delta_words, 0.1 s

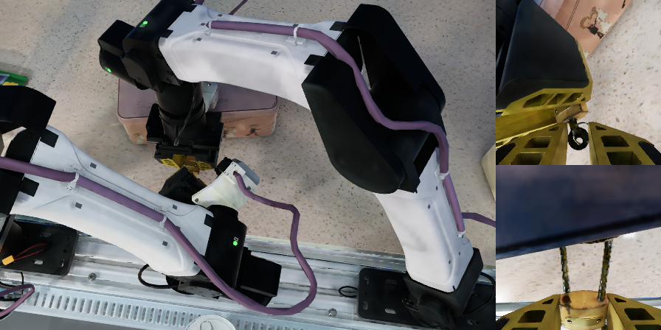R -82 649 298, 0 99 -17, 99 -2 -12, 28. L -80 645 265, -10 55 83, 64 67 -38, 14. Camera 712, 0 91 41, 100 0 0

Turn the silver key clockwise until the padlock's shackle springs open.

R right 5 near 2 tipright 1 close 18 L up 1 away 1 tipnear 1 tipright 14 close 7
